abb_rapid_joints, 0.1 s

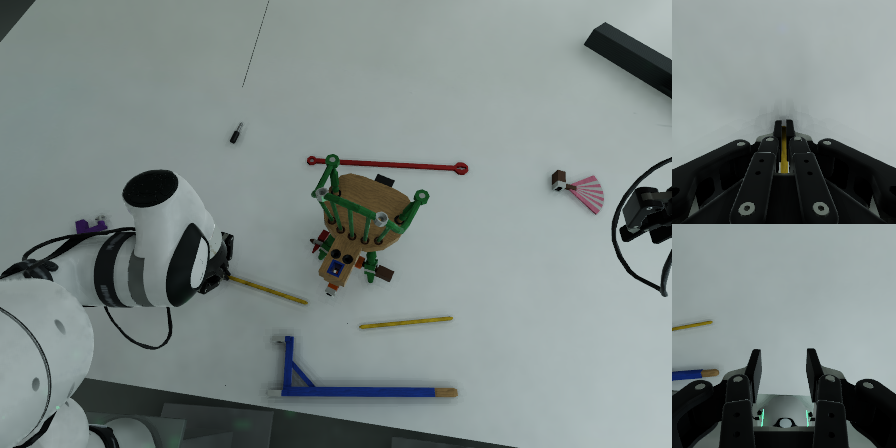R joints 9 -29 -6 -130 -4 103 3, 409 -383 311, 0 0 -100, 5 -100 0, 38. L joints 40 -22 -70 -157 -38 145 -73, 358 272 13, 0 -1 -100, 98 -19 0, 7. Camera 140 8 756, 45 5 -89, 14 -99 1
T_ROB_R: MoveAbsJ [9.2,-29.1,-5.7,-129.8,-3.6,102.7,3.3], vmax, fine, tool0;
T_ROB_R: g_MoveTo 38.4;
T_ROB_L: MoveAbsJ [39.8,-22.0,-70.1,-157.3,-38.2,144.6,-72.6], vmax, fine, tool0;
T_ROB_L: g_MoveTo 6.9;

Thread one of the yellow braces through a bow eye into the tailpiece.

T_ROB_R: g_MoveTo 38.8;
T_ROB_L: MoveAbsJ [39.3,-22.4,-69.6,-157.5,-38.6,144.3,-72.3], vmax, fine, tool0;
T_ROB_L: g_MoveTo 0.3;
